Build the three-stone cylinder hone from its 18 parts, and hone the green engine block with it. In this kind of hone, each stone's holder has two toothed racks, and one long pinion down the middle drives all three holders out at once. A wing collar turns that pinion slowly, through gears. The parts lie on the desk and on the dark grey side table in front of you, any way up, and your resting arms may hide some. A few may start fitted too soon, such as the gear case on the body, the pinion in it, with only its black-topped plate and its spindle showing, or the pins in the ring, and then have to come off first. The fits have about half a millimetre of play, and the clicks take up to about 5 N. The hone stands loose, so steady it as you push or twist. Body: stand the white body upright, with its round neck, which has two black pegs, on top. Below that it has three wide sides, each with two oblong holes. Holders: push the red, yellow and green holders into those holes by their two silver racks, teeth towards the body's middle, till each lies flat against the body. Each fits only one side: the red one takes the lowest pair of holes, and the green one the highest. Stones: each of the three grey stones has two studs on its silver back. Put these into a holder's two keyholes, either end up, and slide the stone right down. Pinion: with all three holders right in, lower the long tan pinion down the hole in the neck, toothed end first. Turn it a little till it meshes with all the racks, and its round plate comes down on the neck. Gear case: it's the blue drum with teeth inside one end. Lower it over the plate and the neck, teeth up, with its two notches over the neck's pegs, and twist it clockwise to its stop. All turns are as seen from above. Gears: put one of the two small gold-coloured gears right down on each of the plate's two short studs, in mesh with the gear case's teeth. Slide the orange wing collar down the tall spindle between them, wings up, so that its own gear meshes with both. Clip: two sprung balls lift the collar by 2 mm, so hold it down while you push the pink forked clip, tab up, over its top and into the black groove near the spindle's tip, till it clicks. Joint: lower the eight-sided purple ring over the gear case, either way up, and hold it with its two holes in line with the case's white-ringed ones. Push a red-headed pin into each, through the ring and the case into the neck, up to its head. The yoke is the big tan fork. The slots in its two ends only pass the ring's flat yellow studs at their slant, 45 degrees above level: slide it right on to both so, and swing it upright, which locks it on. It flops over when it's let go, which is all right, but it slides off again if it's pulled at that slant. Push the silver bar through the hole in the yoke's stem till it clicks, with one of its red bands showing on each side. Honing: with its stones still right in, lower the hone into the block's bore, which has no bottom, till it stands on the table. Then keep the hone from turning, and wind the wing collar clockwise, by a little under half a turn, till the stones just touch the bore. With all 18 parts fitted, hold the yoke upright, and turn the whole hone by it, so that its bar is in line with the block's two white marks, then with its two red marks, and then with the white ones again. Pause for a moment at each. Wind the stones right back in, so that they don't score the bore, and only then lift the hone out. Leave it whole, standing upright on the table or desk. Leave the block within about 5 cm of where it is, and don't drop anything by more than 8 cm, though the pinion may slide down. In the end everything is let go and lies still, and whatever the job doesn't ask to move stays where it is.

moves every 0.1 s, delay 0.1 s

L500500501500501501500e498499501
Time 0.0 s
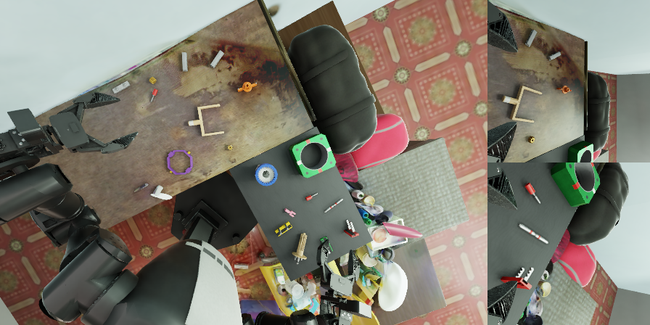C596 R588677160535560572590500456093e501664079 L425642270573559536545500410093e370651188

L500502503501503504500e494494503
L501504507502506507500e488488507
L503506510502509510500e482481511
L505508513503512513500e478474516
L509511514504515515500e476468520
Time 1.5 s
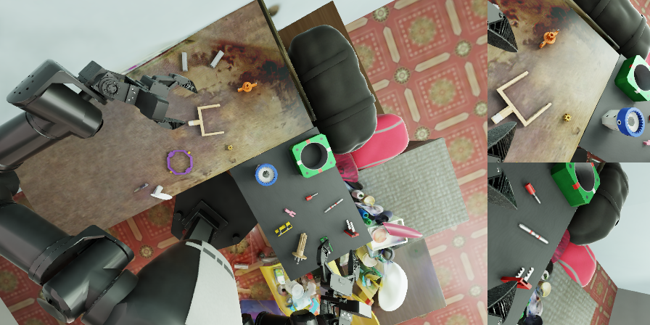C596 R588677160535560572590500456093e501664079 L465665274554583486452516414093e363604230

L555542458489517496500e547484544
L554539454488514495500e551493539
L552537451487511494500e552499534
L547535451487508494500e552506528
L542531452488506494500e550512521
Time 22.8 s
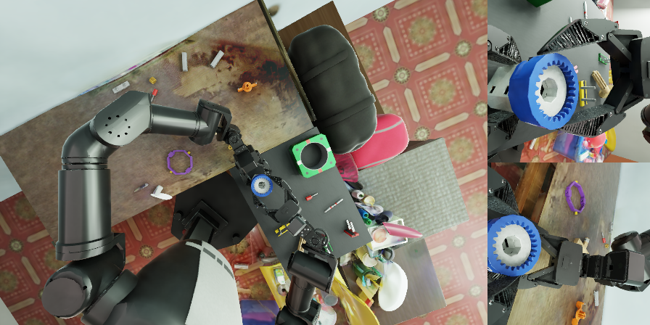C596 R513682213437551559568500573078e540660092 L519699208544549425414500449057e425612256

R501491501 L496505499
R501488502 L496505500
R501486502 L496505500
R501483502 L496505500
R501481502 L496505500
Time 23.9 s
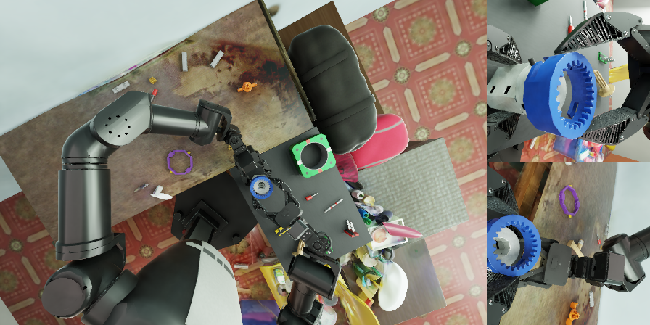C596 R513676213436551558568501574078e542659094 L519699207544549425414500450057e425612256

R503497502 L496505500
R502499501 L496505500
L496505500
L496505500
L496505500
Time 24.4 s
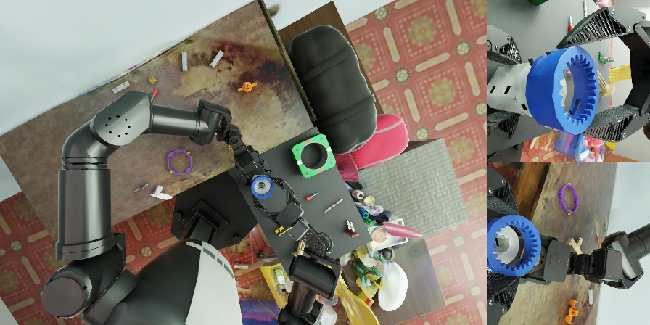C596 R513675213437551559568500573078e542659094 L519699207544549425414500450057e425612256

L496505500
L496505500
R511498493500502501490 L496505500
R522496486499504501490 L496505500
R530499481498505501490 L496505500
R531501480498505502490 L496505500
R527502483498504501490 L496505500
R527506483498504501490 L496505500
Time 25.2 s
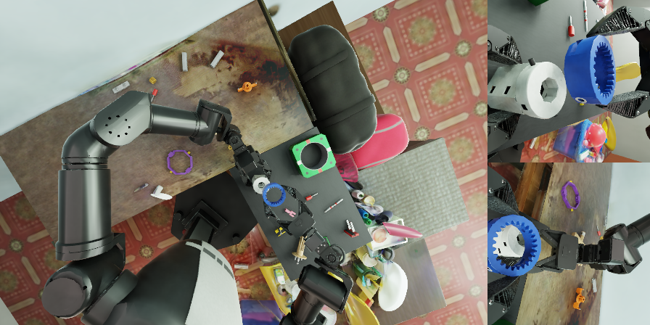C596 R525673206440550562573502569078e542657087 L519699207544549425414500450057e425612256

R529508480498505501490 L496505500
R532511478498506501490 L496505500
R530511479499505501490 L496505500
R530514479499505501490 L496505500
R531515478499505500490 L496505500
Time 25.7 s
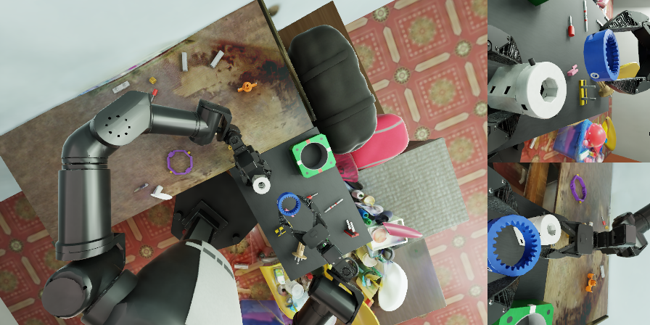C596 R539676197444550566578503563078e540655078 L519699207544549425414500450057e425612256

R519510486498504500490 L496505500
R518511487499504500490 L496505500
R523513484500504500490 L496505500
R529519479499505500490 L496505500
R528520480500505499490 L496505500
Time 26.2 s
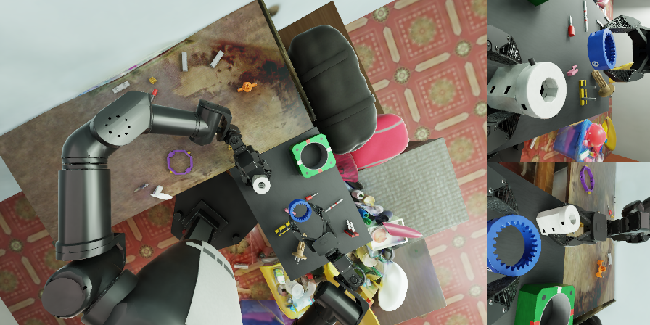C596 R550682189450550570582503557078e537653072 L519699207544549425414500450057e425612256

R528521480500505499490 L496505500
R526522481500505500490 L496505500
R523522484500504500490 L496505500
R518521487499503500490 L496505500
R514518490499503500490 L496505500
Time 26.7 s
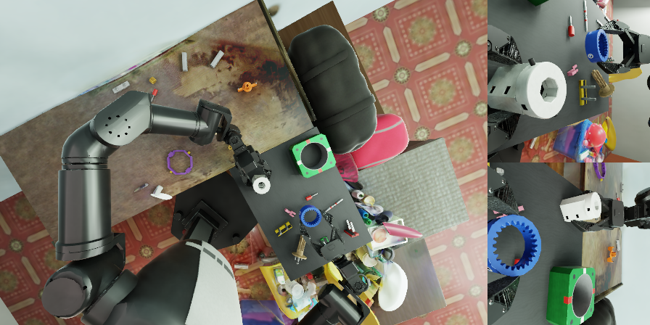C596 R563691181456550575586500551078e534653069 L519699207544549425414500450057e425612256

R510513492 L496505500
R507513494 L496505500
R505512496500501500490e496504504 L496505500
R503511497e495505504 L496505500
R503508498 L496505500
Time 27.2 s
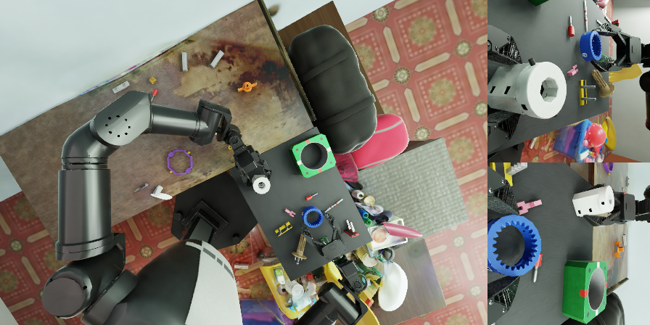C596 R567697178458550576587500549078e533654069 L519699207544549425414500450057e425612256

R504506498 L496505500
R503506499 L496505500
R501507499 L496505500
R500507499 L496505500
R500506500 L496505500
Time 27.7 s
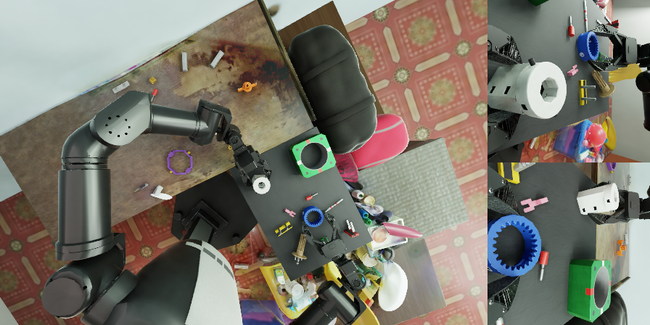C596 R568700177458550576587499549078e533654070 L519699207544549425414500450057e425612256

R500504500 L496505500
R499502500 L496505500
L496505500
L496505500
L496505500
L496505500
L496505500
L496505500
L496505500
L496505500
L496505500
L496505500
L496505500
R500501500500501500514 L496505500
R500501500500501500510 L496505500
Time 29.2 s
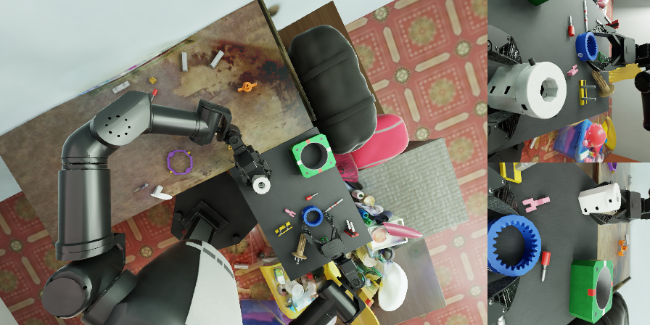C596 R568701177458550576587500549078e533655071 L519699207544549425414500450057e425612256

R500500500500500499508 L496505500
L496505500
L496505500
L496505500
L496505500
R502497496 L496505500
R504496493 L496505500
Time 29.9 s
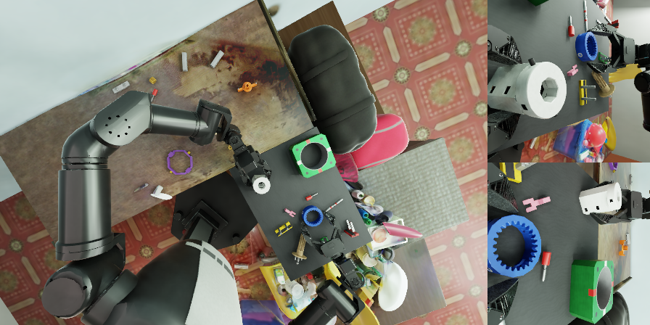C596 R568701177458550576587499548087e533655070 L519699207544549425414500450057e425612256

R506494490 L496505500
R507493489 L496505500
R508491487 L496505500
R508490487 L496505500
R510487487 L496505500
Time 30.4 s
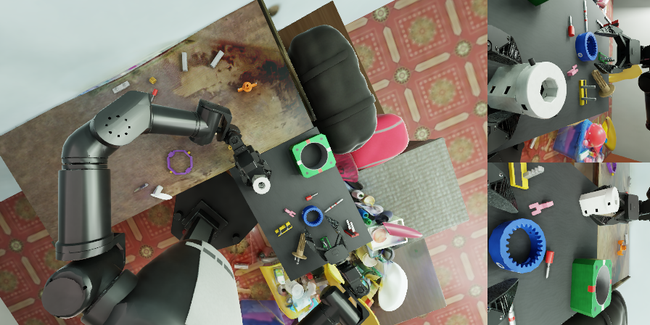C596 R571698172458550576587499548087e533652068 L519699207544549425414500450057e425612256

R512483486499501500500 L496505500
R519479486498502499460 L496505500
R523476486498503499460 L496505500
R528478485498504499463 L496505500
R530483485497504498481 L496505500
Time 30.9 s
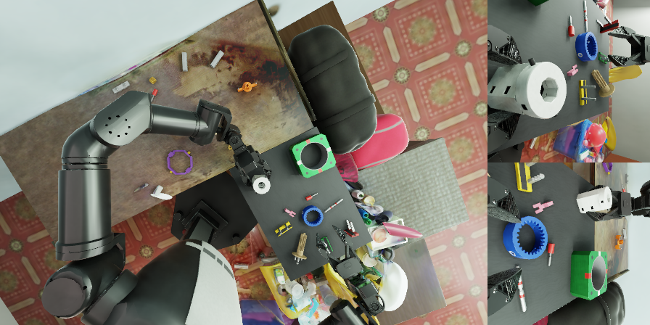C596 R579688165461552576589500546056e537648064 L519699207544549425414500450057e425612256

R526488488497503499494 L496505500
R528492488498503499500 L496505500
R533496486497504498500 L496505500
R533496486497504498500 L496505500
R530497488498504499500 L496505500
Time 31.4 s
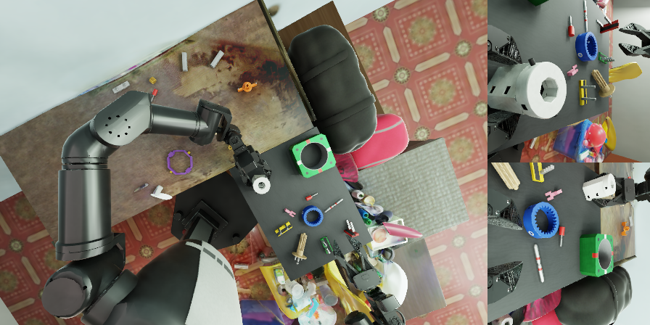C596 R593684158467557575591500540044e542644064 L519699207544549425414500450057e425612256

R527499489498504499500 L496505500
R523499490498503499500 L496505500
R519499492498502499500 L496505500
R515500494 L496505500
R509500496499501500500 L496505500
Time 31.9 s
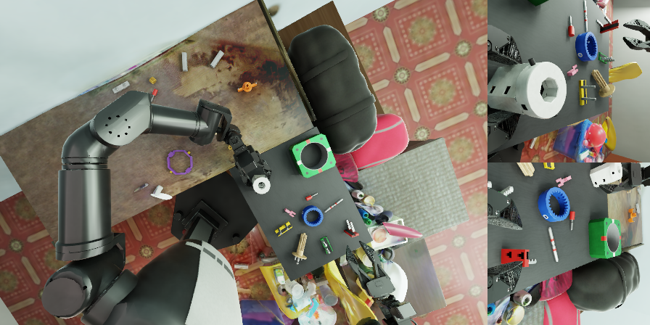C596 R605684153472560574593500536044e547641065 L519699207544549425414500450057e425612256

R507500497 L496505500
R507500497499501500500 L496505500
R507500497e505493497 L496505500
R507500497499501500500e505492497 L496505500
R506502496 L496505500
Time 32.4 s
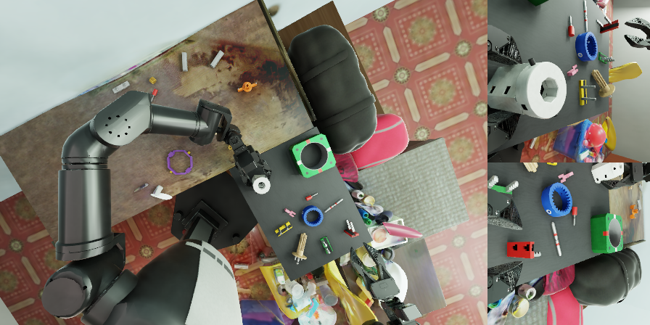C596 R609683152473561574594500535044e550639065 L519699207544549425414500450057e425612256

R505502497499501500500 L496505500
R506500497 L496505500
R505500498 L496505500
R502501499 L496505500
L496505500
